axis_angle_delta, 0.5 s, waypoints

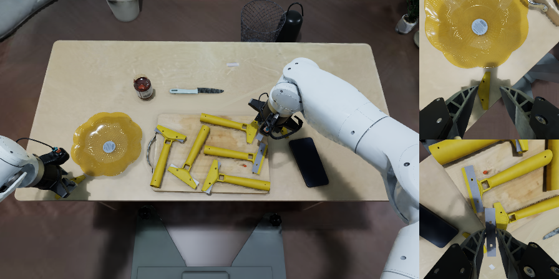R 522 -148 84, 4 8 -100, 46 88 9, 17. L 327 409 53, 14 -12 -98, -64 -77 1, 39. Camera 154 11 851, 38 1 -93, 6 -100 2

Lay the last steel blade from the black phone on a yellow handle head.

right position: -0.1 0.3 -0.6; rotation: 0.02 -0.08 1.00 3.7; gripper: 1.3
left position: -0.3 1.7 -1.1; rotation: 0.03 0.07 -1.00 2.7; gripper: 3.9
